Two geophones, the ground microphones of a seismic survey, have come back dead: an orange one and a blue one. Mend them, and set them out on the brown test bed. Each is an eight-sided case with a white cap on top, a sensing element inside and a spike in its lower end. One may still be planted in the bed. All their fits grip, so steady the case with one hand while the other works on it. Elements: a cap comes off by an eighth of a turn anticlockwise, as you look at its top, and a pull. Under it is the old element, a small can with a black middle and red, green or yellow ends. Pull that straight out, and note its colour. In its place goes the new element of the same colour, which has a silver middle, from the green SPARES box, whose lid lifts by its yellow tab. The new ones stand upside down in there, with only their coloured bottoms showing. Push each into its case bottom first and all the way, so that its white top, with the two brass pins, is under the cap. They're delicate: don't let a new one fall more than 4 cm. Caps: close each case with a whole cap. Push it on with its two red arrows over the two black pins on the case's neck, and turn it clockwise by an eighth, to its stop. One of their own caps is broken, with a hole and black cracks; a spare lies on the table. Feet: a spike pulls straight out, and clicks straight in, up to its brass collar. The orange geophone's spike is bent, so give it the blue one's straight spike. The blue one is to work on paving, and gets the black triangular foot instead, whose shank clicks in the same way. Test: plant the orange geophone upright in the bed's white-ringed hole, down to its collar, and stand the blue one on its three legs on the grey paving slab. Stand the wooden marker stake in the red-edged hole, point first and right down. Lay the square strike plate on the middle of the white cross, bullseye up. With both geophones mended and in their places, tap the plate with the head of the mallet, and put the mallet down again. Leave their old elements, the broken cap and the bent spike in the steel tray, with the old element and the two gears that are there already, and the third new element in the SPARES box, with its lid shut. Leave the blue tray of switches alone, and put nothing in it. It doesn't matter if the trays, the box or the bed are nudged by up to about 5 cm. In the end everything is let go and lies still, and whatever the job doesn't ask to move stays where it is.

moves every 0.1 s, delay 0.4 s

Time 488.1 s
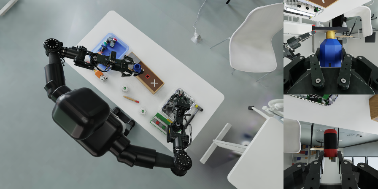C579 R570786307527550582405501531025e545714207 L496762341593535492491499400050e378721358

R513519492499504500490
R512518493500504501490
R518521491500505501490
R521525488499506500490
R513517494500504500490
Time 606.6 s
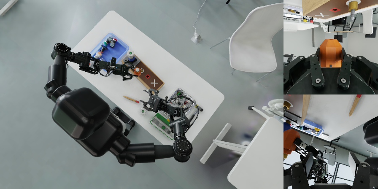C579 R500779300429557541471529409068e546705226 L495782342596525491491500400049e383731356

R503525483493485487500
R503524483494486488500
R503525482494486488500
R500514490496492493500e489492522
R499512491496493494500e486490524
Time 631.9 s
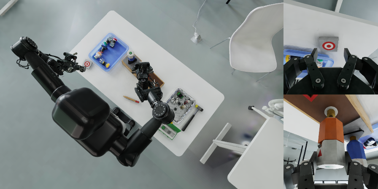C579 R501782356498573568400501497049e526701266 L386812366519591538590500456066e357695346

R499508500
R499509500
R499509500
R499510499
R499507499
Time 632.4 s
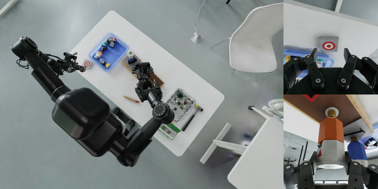C579 R502784357498573568400501497049e526702266 L386812366519591538590500456066e357695346

R499504499
R500503499e503506498
R500503498e503506498
R500503498
R500503498
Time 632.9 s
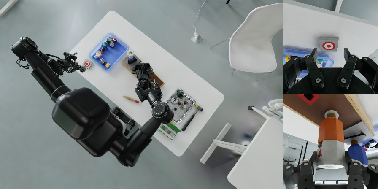C579 R501786357498573569400501497049e525704267 L386812366519591538590500456066e357695346

R500502498
R500502498
R500502498
R499502498
R499502498
R500502498
R500502499
R500502499
R500502499
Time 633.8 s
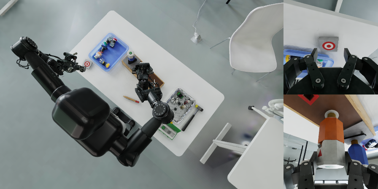C579 R501786357498573569400501497049e526705267 L386812366519591538590500456066e357695347

R500502499
R500502499 L507509510500500500521
R500502499 L512516518500500501521
R500502499 L513519516500501502514
R500502499 L507512508
R500502499 L504512503e506511505
R500502499 L503514504e505514505
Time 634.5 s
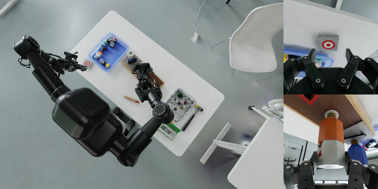C579 R501786357498573569400501497049e526705267 L388815370519590539590500457085e360697349

R500502499 L500515502
R500502498 L501513501
R500502498 L502510501
R500502499 L502508501
R500502499 L501508501
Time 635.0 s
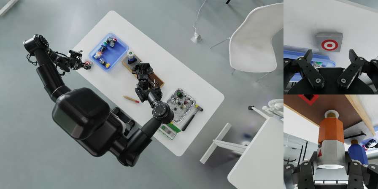C579 R501786357498573569400501497049e526705267 L391821374518590539590501456087e367703354

R500502499 L502508501e498508500
R500502499 L502508501e497508500
R500502499 L498505500
R500502499 L498503499
R500502499
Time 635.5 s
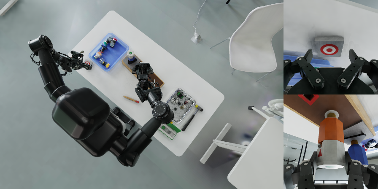C579 R501786357498573569400501497049e526705266 L392825375518590539590501456087e369706356

R500502499
R500502499
R500502499
R500502499
R500502499
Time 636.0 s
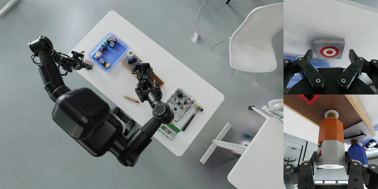C579 R501786357498573569400501497049e526705266 L392827375518591538590501456087e368708355

R500502499
R500502499
R500502499
R500502499
R500502499
R500502499
R500502499500500500518 L500500500500500500460
R500502499500500500518 L500500500500500500460
R500502499500500500515 L500500500500500500460
R500497502 L500500500500500500460
R500497502 L500500500500500500460
R499498501 L500500500500500500460
R500498501
R504482488498501499500 L501484500500501500490
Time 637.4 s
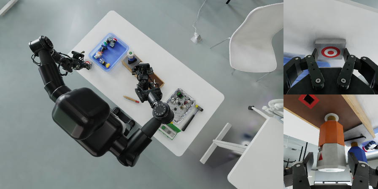C579 R501788356498573568400501497066e526705266 L392827375518591538590501456062e368708355

R508465475496502499500 L502468499
R515473471494504498500 L510470500501505499490
R520492470493505498500 L518480498501510498490
R520501468491505498500 L520485495501511499490
R514501479494504498500 L512490497501507500490
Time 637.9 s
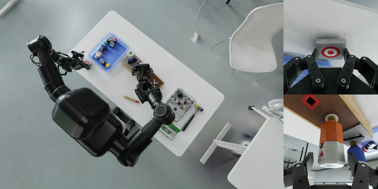C579 R502781351499575566400501498066e528702264 L392821374517591537589501455062e367705354

R514501481495504499500e498484495 L513493497500508499490
R517504473492505499500e498481493 L516494494500510500490
R522501470491505498500 L521492493501512500490
R513500481494503499500 L514495495500508500490
R514501480494505499500 L514495495500508499490
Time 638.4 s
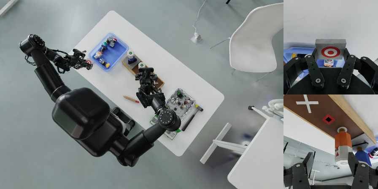C579 R510780338506583555400504506066e531693257 L399815372524591534580501441062e363698352

R517503472492506499500e497484493 L518495493500511499490
R521503468492506500500e496481491 L522493492500513499490
R514500481495504499500 L514495495500509500490
R513501481495505500500 L514496495500508500490
R516503473493506501500 L517495492500511500490
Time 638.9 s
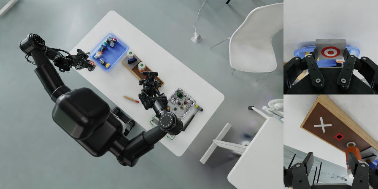C579 R518782324512590542401507514066e531686253 L408812369531591529568501427062e365697352

R521503468492508501500e499488489 L521494490500513499490e503499501
R514501480495505501500e494487496 L514496494500509500490e500500500
R513500481495505501500 L513497493500508500490
R516502473494507502500 L515497490500511500490
R521503469493508502500 L520496488500513499490
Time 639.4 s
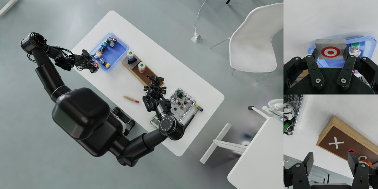C579 R527783311515594530403508523066e531681249 L416810365536591523553501415062e367695353

R513502479495505502500 L513497494500508499490
R514501480496506502500e499494494 L512498492500509500490
R517502473495508503500e500494491 L515498490501512500490
R521502469494509503500 L518498487500513499490
R513501481496506503500 L512499491500508500490
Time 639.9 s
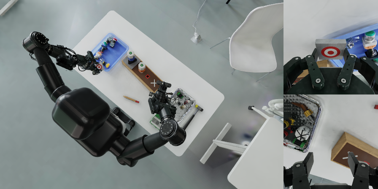C579 R534784299514597519405508531066e532678244 L423809361539591516539500408062e370695354

R513502481497507503500 L511499492500508500490
R516503473496509504500 L514499488500512500490
R519504467495510505500 L516500486501513500490
R512502480497507504500 L510500491501508500490
R513503480497507504500 L509501489500509500490
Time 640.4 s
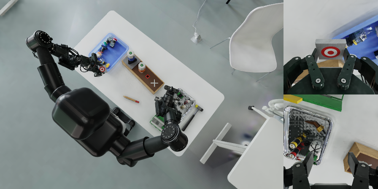C579 R541784288511599509409506542066e533676239 L429808356541591509522500402062e374695355

R516503474496508505500 L512502486500512500490
R521504467495510505500 L514502484500513500490
R513503480497507503500 L509502489500508500490
R508515487498505502500 L509503487500509500490
R506528488498504503500 L511505482500513500490
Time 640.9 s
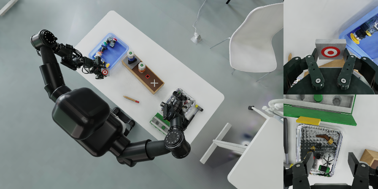C579 R549786272502600500417502555066e537679232 L435809348542591501500501400062e381696357

R506530486498504503500 L512505481500514500490
R503517492 L513507477500516500490
R500505498e499500506 L515509472500519500490
Re497496506 L515510468499520500490
L515510468500520500490e526513501
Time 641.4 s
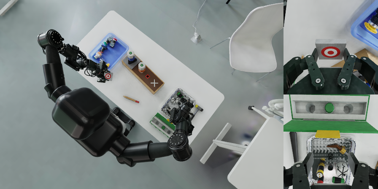C579 R554794266498600497421501562066e539683230 L440811341542591493482501402062e388697358

L515511469500520500490
L514510471499518500490
L509507481500512500490
L505511489500507500490
L503515494500504500490
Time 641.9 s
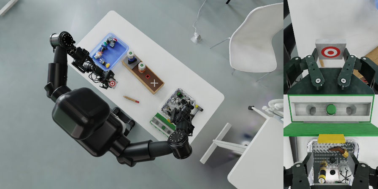C579 R554795265498600496422500562066e540684232 L448815326537590479450501413062e400702359

L502514494500503500490
L502512495
Re497497506 L502509496500502500490
Re497496506 L502508497
L502507497500502500490
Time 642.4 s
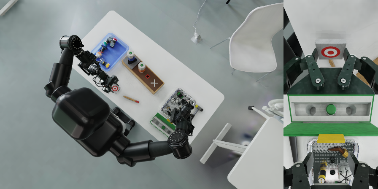C579 R554795265498600496422500562066e539684232 L451821320534590474439500421062e408708358

L501507497
L502506497500502500490
L502505498
L501502499
hold
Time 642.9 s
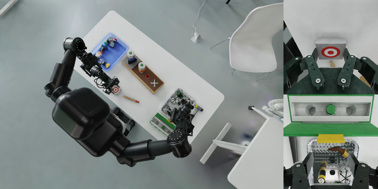C579 R554795265498600496421500562066e539683233 L451825319533591474437500422062e411712357

hold
hold
R500500500500500500460 L500500500500501499518
R500500500500500500460 L500500500500501499518
R500500500500500500467 L499501501500500500515
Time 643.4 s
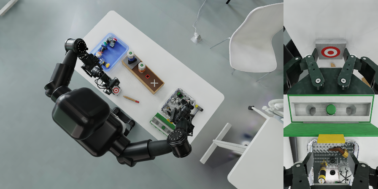C579 R554795265497600496422500562066e539683233 L452827319533591473436500423062e412713357

R500500500500500500486
R500500500500500500495
hold
hold
hold
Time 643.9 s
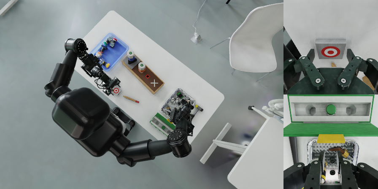C579 R554795265497600496422500562021e539683233 L452827318533590473436501424078e411712357

L498486505500499500500
L496471509500498500500
L496465512500497499500
L496469519500494498500
L496473526499491497500
L497474528499491496500
R495500493 L497474528499491497500
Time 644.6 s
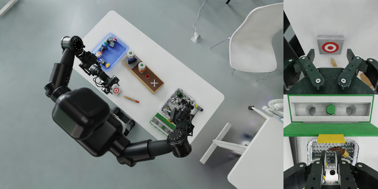C579 R554795265497600496422500562020e539683233 L450818321534590473437500422078e406706358

R489499485 L497473528499490497500
R487498481 L498473528500490496500
R487498482e497491487 L497474528499490496500
R487498482 L497473528499490497500
R486498482 L498474529500490497500
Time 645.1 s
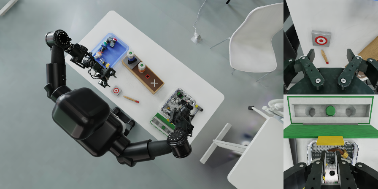C579 R551795263498600496421500562020e538682231 L447805334541588477450500413078e392695358

R487501483 L498474528500491496500
R487504483 L497474529499490496500
R487506483 L497473530499490497500
R488509484 L497474529500491497500
R490511486 L498476526500491497500e476500490
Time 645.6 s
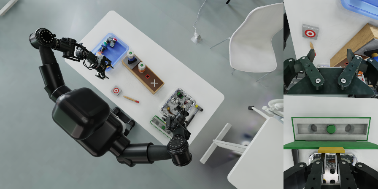C579 R545795254498600497421500562020e538679225 L445793347549585482465501406078e378688354

R491510488 L498480521500492497500e480502492
R492508490 L499483517500494497500
R495506493 L499489511500497498500
R496508493 L500495505
R497509494 L500499501
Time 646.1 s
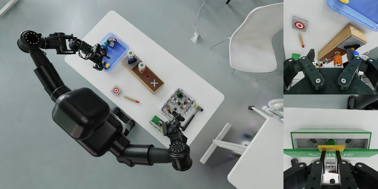C579 R539799247498600497422500562020e539680221 L443781359555583489480500402078e368686349

R496509494 L501499500
R496508495
R496507496
R496506497
R496506497
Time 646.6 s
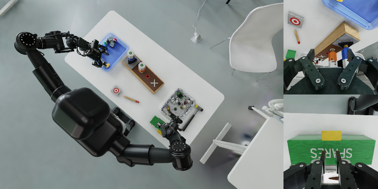C579 R538803245498600497422500562020e540682221 L443778362557582490483500402078e365686348

R496506497
R497504498
R499501500
hold
hold
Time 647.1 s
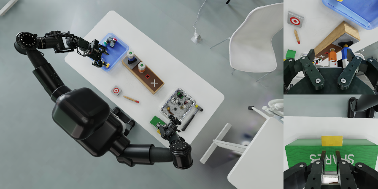C579 R536806243498600496422501562020e541684222 L443778362557582490483501402078e365686348

hold
R494489509500504501518
R488478516501509502518
R483486525502513503511
R480499528502516504500
R480506527501516505500
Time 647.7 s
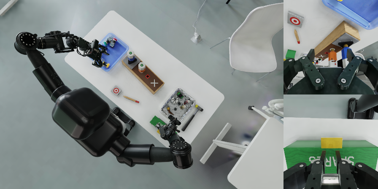C579 R534804244496600496425499566031e541684223 L443778362557582490483501402078e365686348

R480506525500516506500
R480506525499516507500
R480506525499516507500
R481507524499516507500
R481506523499516508500
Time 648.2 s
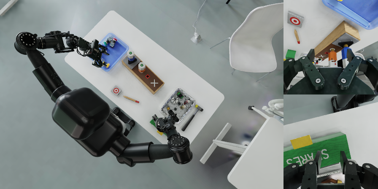C579 R525803257487599501446492584037e540684229 L443778362557582490482501402078e365686348

R482506522499515509500
R483506522499515509500
R483506521498515510500
R483505520498515510500
R483505520498514511500
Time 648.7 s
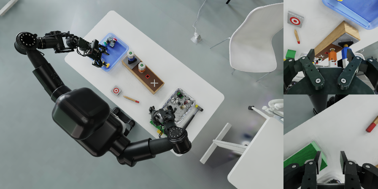C579 R515805271474596507476487596037e540689237 L443778362557582490482501402078e365686348

R483506519497514511500
R484506519497514512500
R484505518497513512500
R491504510498507507500e497507510
R492503508499506506500e497506510
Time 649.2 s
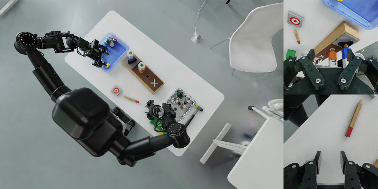C579 R505807283457589514509489599037e541697242 L443778362557582490482501402078e365686348

R492503511499508507500
R491503511498508507500
R494502505498504504500
R495502504499503504500
R495502506499505504500
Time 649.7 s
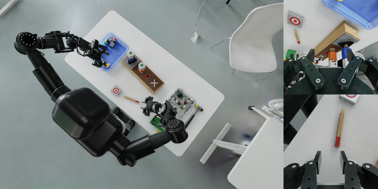C579 R500809290447583520525493597037e541702245 L443778362557582490482501402078e365686348

R494502506499505504500e497504506
R495501505499504504500e497503507
R496502504499503503500
R496502504499504504500
R496502503499503503500
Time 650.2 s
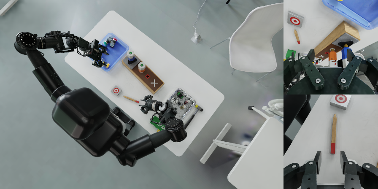C579 R497809293443579523534497594037e541706247 L443778362557582490482501402078e365686348

R498501501
hold
hold
hold
R495512501
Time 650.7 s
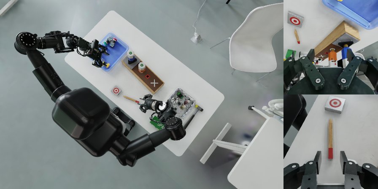C579 R495810295440576525539500592037e540709249 L443778362557582490482501402078e365686348

R492522503
R491524502
R494513501
R495510501
R496512502
R496512501
R496510501
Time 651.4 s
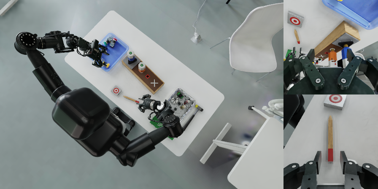C579 R493817296440576525539500592037e538714251 L443778362557582490482501402078e365686348

R497508502
R497507501
R498507501
R497507501
R498506501
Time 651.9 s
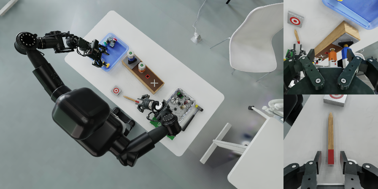C579 R491822297440576525539500592037e537719253 L443778362557582490482501402078e365686348

R499503501
Re497499504
Re498498504
hold
hold
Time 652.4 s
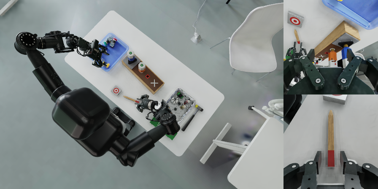C579 R490825298440576525539500592037e536721254 L443778362557582490482501402078e365686348

hold
R501500500501500500462
R500500500500500500462
R500500499500500500476
R500500499500500500490
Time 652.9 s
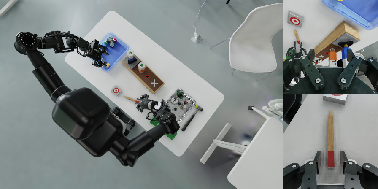C579 R490825298440576525539500592037e535721255 L443778362557582490482501402078e365686348

R500500499500500500490
R500500499500500500490
R501485500
R501469502501499499490
R507469512507495495490
R510477519512492492490
R511485522513491491490
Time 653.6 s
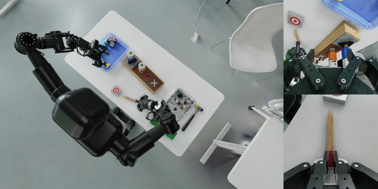C579 R490823297440576525538500592011e536719254 L443778362557582490482501402078e365686348

R510490521513490490490
R510493522513490490490
R509493521513490490490
R509493521513490490490
R508492521513490490490
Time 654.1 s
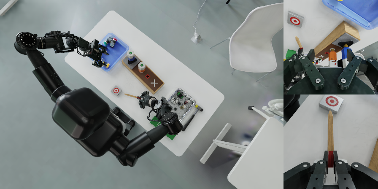C579 R495813305447579531524479595011e536709255 L443778362557582490482501402078e365686348

R508492521513490490490e500498500
R509491521513490491490e500499499
R509490521514490491490
R508490520513490490490
R506489519513490491490
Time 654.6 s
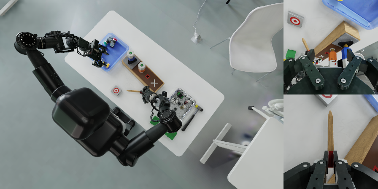C579 R500809316456580542497453588011e534705257 L443778362557582490482501402078e365686348

R506488519513489491490
R505488518512490490490
R504487518513490490490
R502486517513489491490
R502486516512489491490
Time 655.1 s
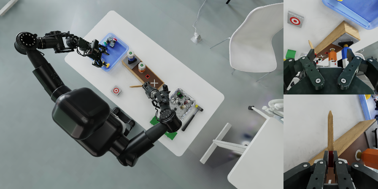C579 R504805325460576551474437573011e534704258 L443778362557582490482501402078e365686348

R502485516512489491490
R501484515512488491490
R500483515512488490490
R500483515512489490490e501498498
R499483513512488491490e502499497
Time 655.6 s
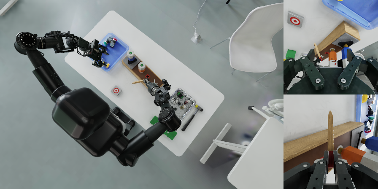C579 R506798334462570560450430550011e533702258 L443778362557582490482501402078e365686348

R501483513512489491490
R502484512511489490490
R501485510511488490490
R501486509511487490490
R501488508510487490490e503502496
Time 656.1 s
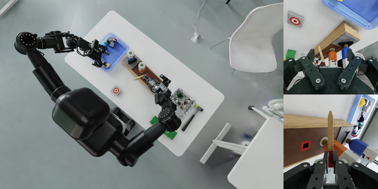C579 R507789341460563567428434519011e532700259 L443778362557582490482501402078e365686348

R502488507509487489490e505502495
R504488505509489489490
R504490504509488489490
R504491502508487489490
R504493501507487488490
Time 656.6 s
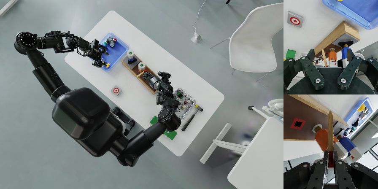C579 R507783344456560567416447492011e532699259 L443778362557582490482501402078e365686348

R503493500507487487490e504500495
R503494499506487487490e505500493
R507494499506489488490
R506494498507488488490
R505494498507488488490
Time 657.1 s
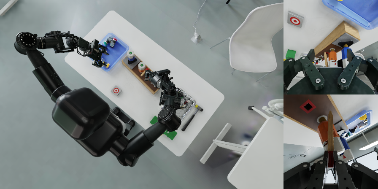C579 R509779345453561564412470464011e532698258 L443778362557582490482501402078e365686348

R504499498505490490490
R503504499503492492490
R501507499503493493490e503507498
R500505499502495495490e505507496
hold
